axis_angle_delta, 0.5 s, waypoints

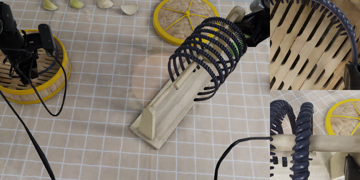R 544 -187 194, 42 67 -62, 86 -52 2, 11. L 419 322 75, 4 -7 -100, -90 -43 -1, 3. Camera 6 0 753, 50 6 -86, 12 -99 0

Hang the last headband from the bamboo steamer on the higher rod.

right position: 0.0 0.0 0.0; rotation: -0.10 -0.99 0.11 0.1; gripper: 0.6
left position: 0.0 0.0 3.5; rotation: 0.21 -0.96 0.16 2.8; gripper: 0.0
